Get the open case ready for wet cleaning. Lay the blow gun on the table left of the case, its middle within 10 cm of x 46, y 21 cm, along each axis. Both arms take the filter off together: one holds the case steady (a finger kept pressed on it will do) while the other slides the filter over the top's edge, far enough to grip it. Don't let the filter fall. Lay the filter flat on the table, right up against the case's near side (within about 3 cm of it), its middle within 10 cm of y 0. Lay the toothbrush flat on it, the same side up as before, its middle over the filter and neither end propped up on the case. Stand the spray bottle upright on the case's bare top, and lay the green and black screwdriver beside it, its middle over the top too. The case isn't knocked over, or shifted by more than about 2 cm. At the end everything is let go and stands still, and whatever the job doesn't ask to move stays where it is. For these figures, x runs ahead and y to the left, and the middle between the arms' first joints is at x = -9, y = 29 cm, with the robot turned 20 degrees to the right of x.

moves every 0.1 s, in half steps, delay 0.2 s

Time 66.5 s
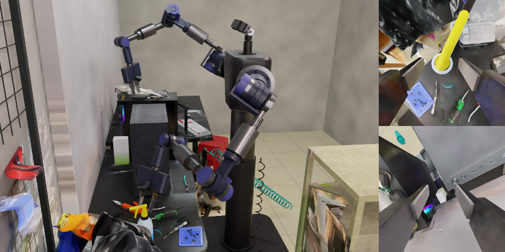C520 R420647782517599502460508409044e469541833 L451730586474590465420500560058e518666541

L498510498
L498508498
L498506498
L500502498500500498460
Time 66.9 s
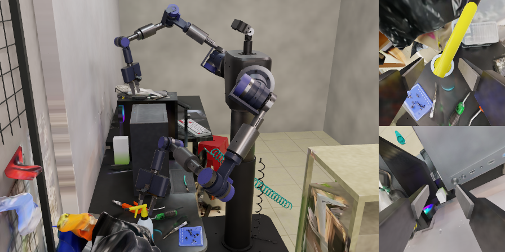C520 R420647782517599502460508409044e469541833 L450732586474590465419500559058e519667542

L500500498500500498460
L500500500500500500461
L500500500500500500470
L500500500500500500471
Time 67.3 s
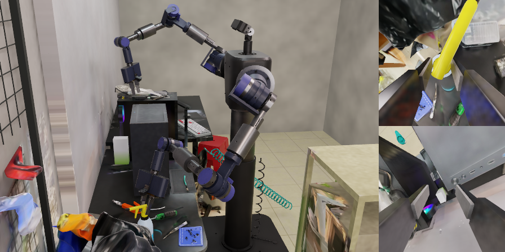C520 R420647782517599502460508409044e469541833 L450732586474590465420500559030e519666542

L500500500500500500471
L500480500
L500462500
L498440500
L498422500
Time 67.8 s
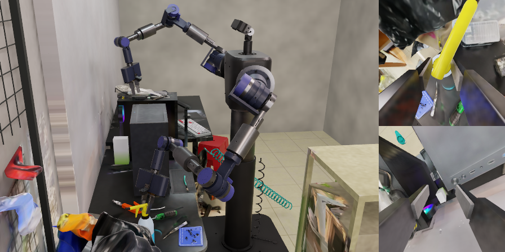C520 R420647782517599502460508409044e469541833 L450729586475590465420501559029e518666542

L498452500e491498507
L498488500e501506506
hold
hold
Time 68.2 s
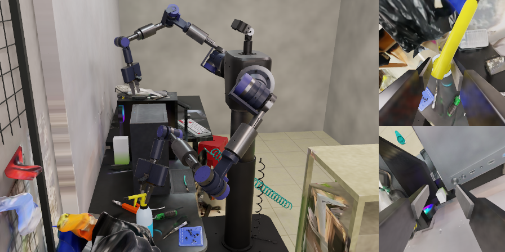C520 R420647782517599502460508409044e469541833 L450719586475590465420500560029e516664542

hold
L493498507e493500507
L475494530500508498490e476496520
L452484557503518494490e454490537
L431468585507526493490e434480554
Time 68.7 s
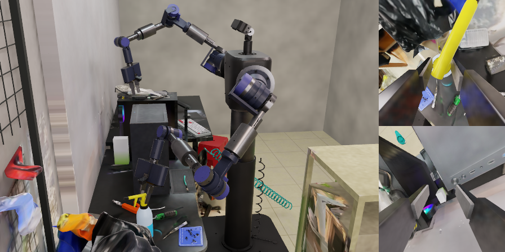C520 R420647782517599502460508409044e469541833 L448719588475590465421502562029e512664545

L414450612509534493490e416464570
L402430633507540495490e403448584
L396404650506546497490e397428598
L399380664506550497490e397406606
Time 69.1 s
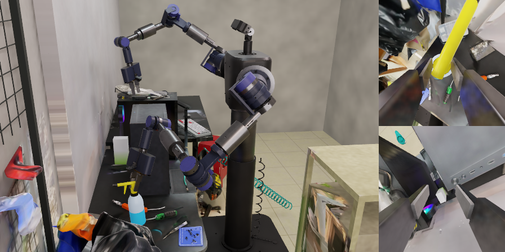C520 R420647782517599502460508409044e469541833 L428706615473594478444503583029e494653562

L406356671506552499490e404384613
L418336672504554502490e418368614
L434320670501556506490e434354614
L451312662499554508490e454346610
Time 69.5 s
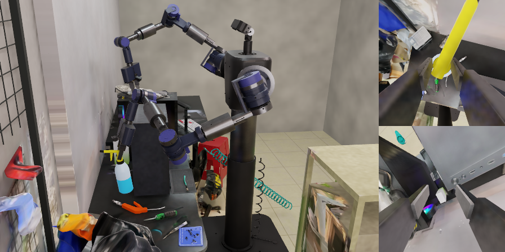C520 R420647782517599502460508409044e469541833 L411680646469595491476501597029e478633582

L472312652499550510490e475346606
L488314637499546512490e494352594
L502330619497540512490e507366585
L512348602497534512490e519382572
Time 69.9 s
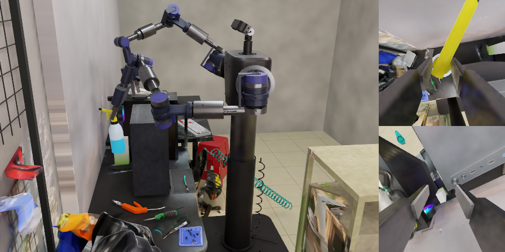C520 R420647782517599502460508409044e469541833 L404641679462593504516502599029e471602603

L516376580497528512490e522406555
L514410556499520510490e520434538
L509448533499510506490e512462521
L505480513e505484511
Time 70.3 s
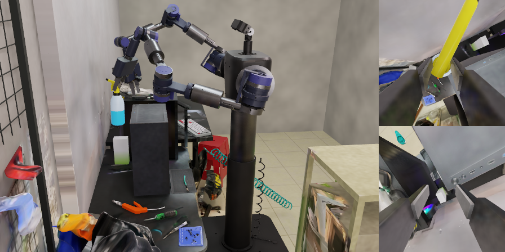C520 R420647782517599502460508409044e469541833 L407615697457589511536506593029e474582616

L500496500
L500500500
hold
hold
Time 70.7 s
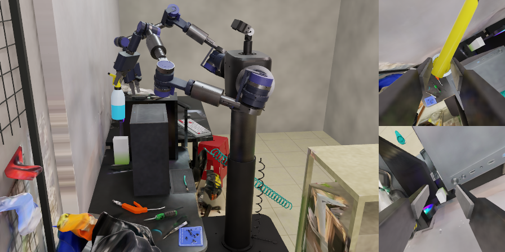C520 R420647782517599502460508409044e469541833 L408612699456589512538507592029e478577623

L513502531500506498490e508492519
L548504603501520494490e527474565
L588504676503532492490e555460612
L612500705507536495490e575458630
L606496680508532497490e577466614
L570494616506520501490e557480574
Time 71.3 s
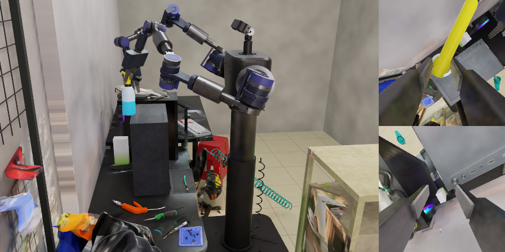C520 R420647782517599502460508409044e469541833 L423613730464591522556502583029e484572635

L526496543502506500490e525492531
L503498506e505504509
Le498514504
Le496516504
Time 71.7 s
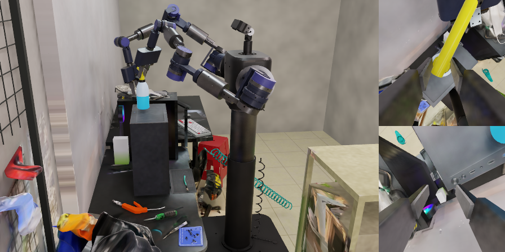C520 R420647782517599502460508409044e469541833 L433613744466590527563500578029e493567647

Le496518504
Le496518504
L498510500
L498524500
L500520500
L500510500
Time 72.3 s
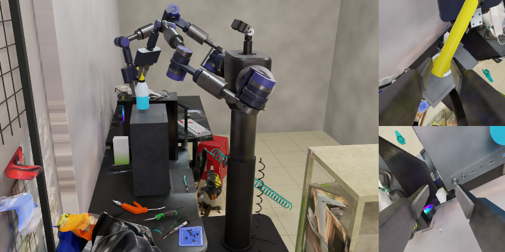C520 R420647782517599502460508409044e469541833 L432615745466590527563500578029e493567647

L500508500
L500508500e499490492
L500506500e501486492
hold
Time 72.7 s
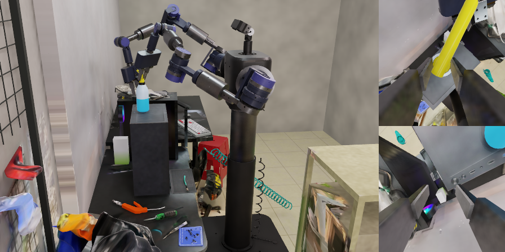C520 R420647782517599502460508409044e469541833 L432617745467590527563500578029e492568646

hold
L500500500500500500527
L500500500500500500527
L500500500500500500517
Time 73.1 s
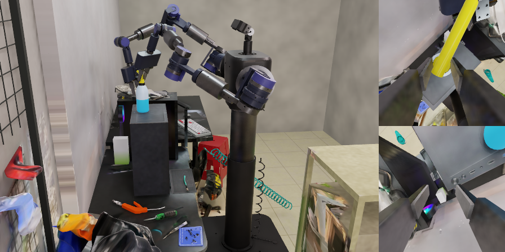C520 R420647782517599502460508409044e469541833 L432617744466590527563500578038e492567646

hold
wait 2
L513464489
L527428477
L532412461
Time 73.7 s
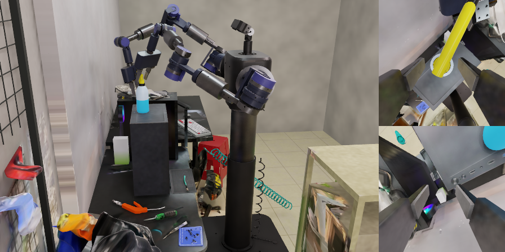C520 R420647782517599502460508409044e469541833 L433614744466590527563500578056e492564644

L535408449
L519446470
L503486494
hold
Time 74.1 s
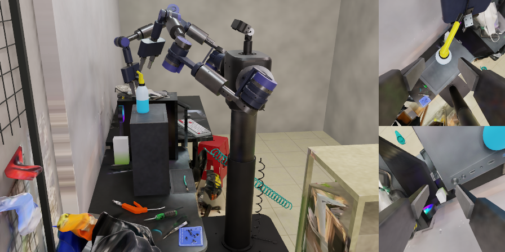C520 R420647782517599502460508409044e469541833 L439598736466590527563500578056e492556637

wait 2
L489520469496496496500e484508480
L469568392488488479500e452530439
L457618311480478462500e425560394
L466644269474474455500e419580369
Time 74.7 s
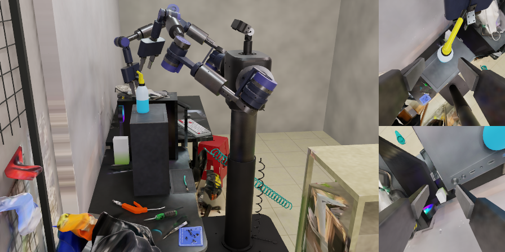C520 R420647782517599502460508409044e469541833 L437604726472593523560499580056e487559629

L484634283476478457500e436582377
L497590353483486472500e464558416
L502536442493494489500e487524467
L501506490
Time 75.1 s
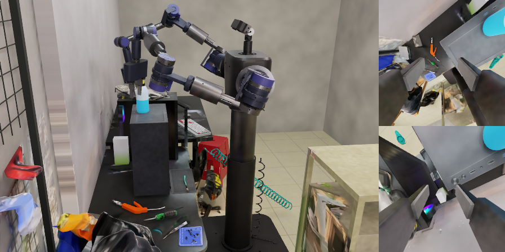C520 R420647782517599502460508409044e469541833 L432630683497600503546499589056e475571609

hold
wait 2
L496528498502496496500e495514493
L487606487503484486500e486552480
L485706470504468476500e477600465
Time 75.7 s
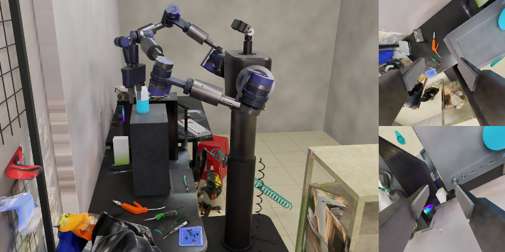C520 R420647782517599502460508409044e469541833 L432637682500600504542496590056e473580604

L503790448505456466500e477638447
L538842420502448460500e490664437
L534706443498468476500e498600464
L559708432494466477500e510600461
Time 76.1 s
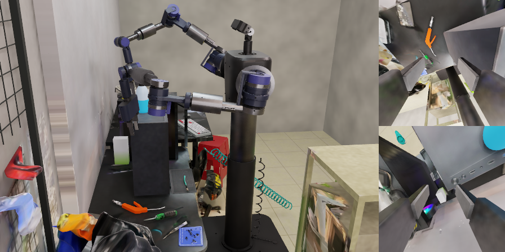C520 R420647782517599502460508409044e469541833 L433691672519598510512487598056e471599597

L607798396491450469500e524642442
L583694420492470477500e518592462
L586656426492474481500e524574466
L610682411490466481500e533588457
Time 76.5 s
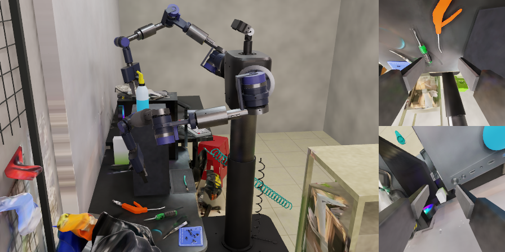C520 R420647782517599502460508409044e469541833 L448735656533594512485493599056e473624587

L595636421490476485500e528566465
L535548471497492494500e511524489
L506508497
hold
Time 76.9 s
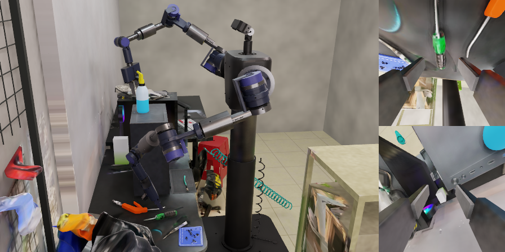C520 R420647782517599502460508409044e469541833 L464761643540591513468500595056e477635581

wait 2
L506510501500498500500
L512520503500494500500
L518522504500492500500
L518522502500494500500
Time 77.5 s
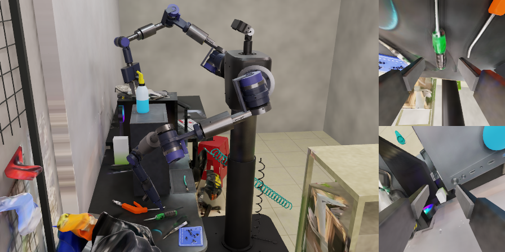C520 R420647782517599502460508409044e469541833 L466763644539591515465500594056e478637581

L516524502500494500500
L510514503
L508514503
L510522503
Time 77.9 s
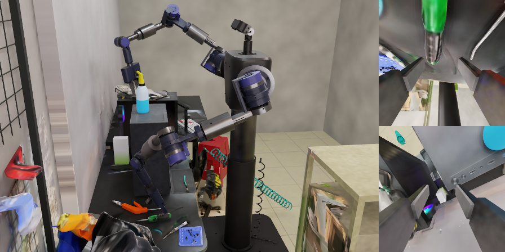C520 R420647782517599502460508409044e469541833 L468767644539591516462500592056e479639581

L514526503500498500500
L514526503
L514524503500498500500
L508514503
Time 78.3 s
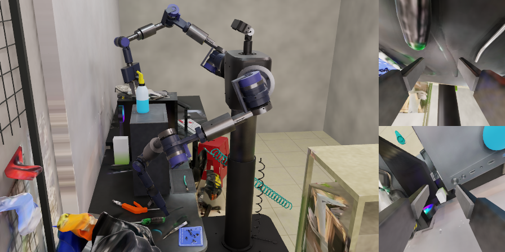C520 R420647782517599502460508409044e469541833 L471772645539591517461500592056e480642582

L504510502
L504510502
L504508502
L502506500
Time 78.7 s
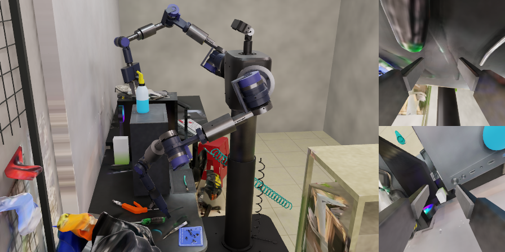C520 R420647782517599502460508409044e469541833 L472775646539591517460500592056e481643582

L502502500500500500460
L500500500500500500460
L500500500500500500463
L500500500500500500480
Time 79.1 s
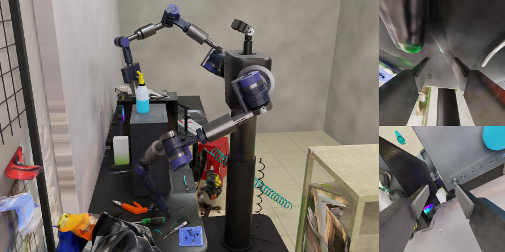C520 R420647782517599502460508409044e469541833 L472775646539591517460500592020e481644583

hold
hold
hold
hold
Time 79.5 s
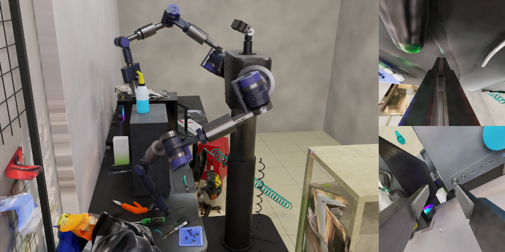C520 R420647782517599502460508409044e469541833 L472775646539591517460500592000e481642582

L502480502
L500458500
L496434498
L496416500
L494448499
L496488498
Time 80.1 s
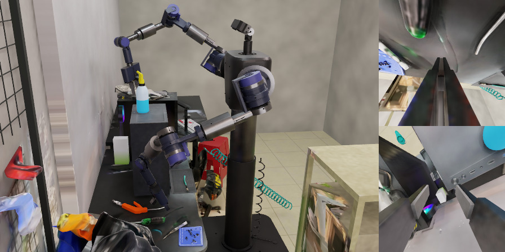C520 R420647782517599502460508409044e469541833 L473762646539591517460500592000e479637578

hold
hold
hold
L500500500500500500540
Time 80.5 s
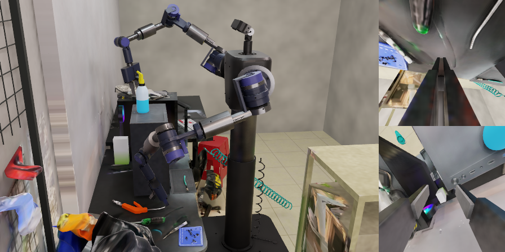C520 R420647782517599502460508409044e469541833 L472760646538591517460500592000e477633576

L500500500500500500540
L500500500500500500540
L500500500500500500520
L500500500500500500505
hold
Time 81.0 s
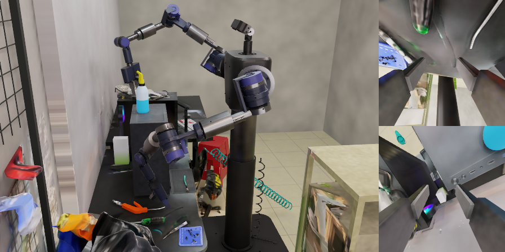C520 R420647782517599502460508409044e469541833 L472760646538591517460500592056e477633576

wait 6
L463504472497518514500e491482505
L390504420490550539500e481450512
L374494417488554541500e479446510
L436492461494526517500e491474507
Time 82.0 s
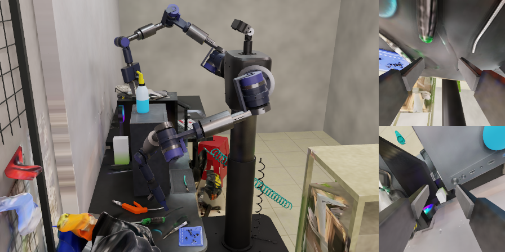C520 R420647782517599502460508409044e469541833 L462762638528596508478499598057e476630577

L489498493
hold
hold
hold
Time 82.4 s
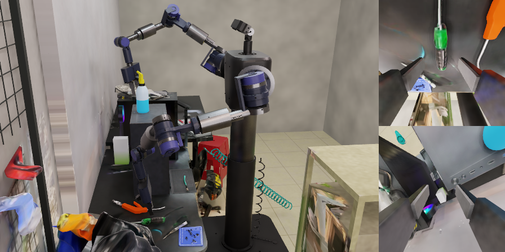C520 R420647782517599502460508409044e469541833 L453760632521598502490500599057e474625578

L500512500
L504524500500498502500
L506528499
L504526498
L504524500500498500500
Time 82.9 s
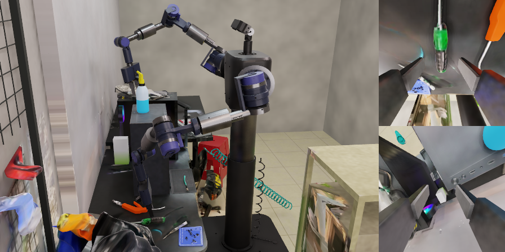C520 R420647782517599502460508409044e469541833 L454765632520598502489500599057e475628579

L506526499
L506528499
L506528501
L506526503
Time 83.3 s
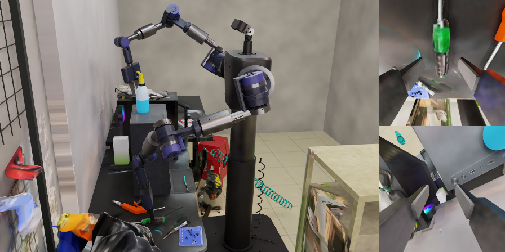C520 R420647782517599502460508409044e469541833 L455770632520598502488500599057e476631580

L506524501
L506518501
L504514500
L502508500
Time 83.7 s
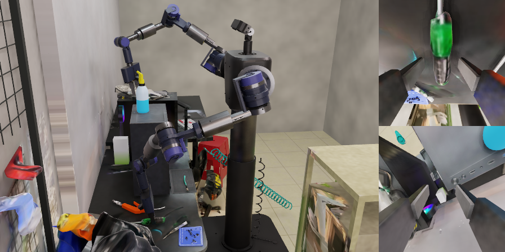C520 R420647782517599502460508409044e469541833 L456775632520598502488500599057e477635582

L502506500
L500504500500498500460
L500500500500498500460
L500500500500500500461
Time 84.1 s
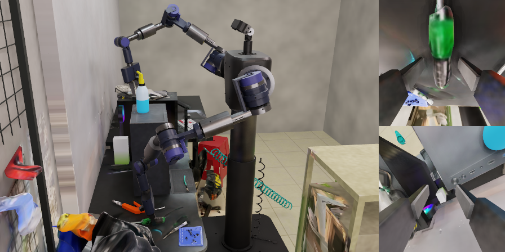C520 R420647782517599502460508409044e469541833 L456776632520598502488500599038e477636582

L500500500500500500465
L500500500500500500465
L498500500500500500465
L500478500
